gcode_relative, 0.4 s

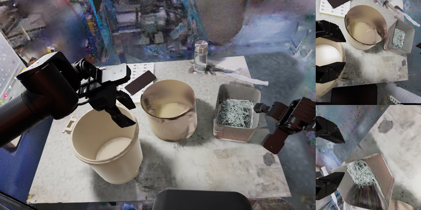R 542 -297 170, 55 -4 -83, 48 83 28, 77. L 445 196 316, 15 -36 -92, -99 -10 -12, 55. Camera 11 14 939, 60 12 -79, 7 -99 -10

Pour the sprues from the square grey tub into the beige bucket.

T1 G91 G1 X6.6 Y6.2 Z2.8 A-7.8 B0.6 C8.2 S76.4
T2 G91 G1 X-10.5 Y9.4 Z6.9 A-0.3 B-0.4 C1.8 S55.8
